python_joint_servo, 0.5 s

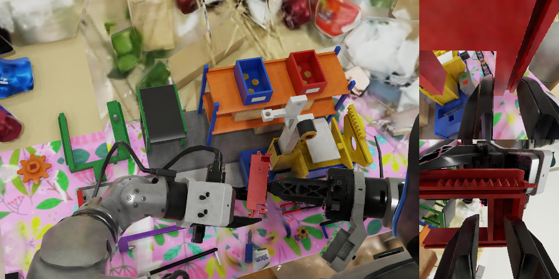R joints -43 -64 91 -32 -67 22 -17, 188 3 160, 41 89 -21, -23 32 92, 21. L joints -57 50 -96 32 -40 -62 -40, 184 19 98, -26 -92 -28, -88 34 -33, 20. Camera 20 194 715, 40 -21 -89, -28 -95 10
right.servo_j([-0.752, -1.122, 1.593, -0.553, -1.164, 0.389, -0.289])
right.gripper.move(0.021)
left.servo_j([-0.991, 0.879, -1.670, 0.551, -0.706, -1.085, -0.706])
left.gripper.move(0.020)

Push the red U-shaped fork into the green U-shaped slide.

right.servo_j([-0.764, -1.082, 1.584, -0.537, -1.146, 0.394, -0.260])
left.servo_j([-0.997, 0.884, -1.669, 0.539, -0.700, -1.079, -0.695])
left.gripper.move(0.008)
